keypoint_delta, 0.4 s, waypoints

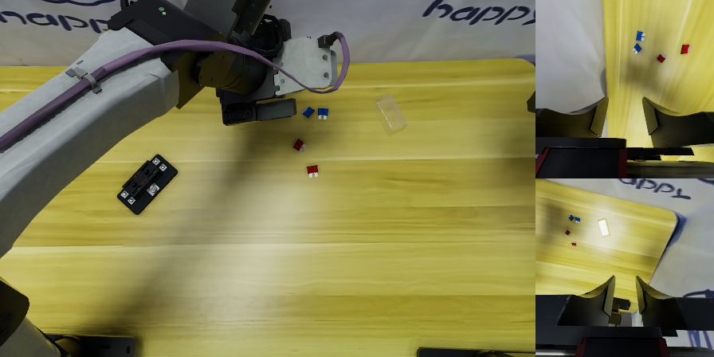R 313 382 183, -10 89 44, 98 0 21, 41. L -27 519 265, 41 87 28, 8 27 -96, 69. Camera 629, -1 97 23, 100 1 0

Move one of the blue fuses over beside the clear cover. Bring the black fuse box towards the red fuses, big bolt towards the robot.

R408596576470491485446489520 L379506454578444564499449550
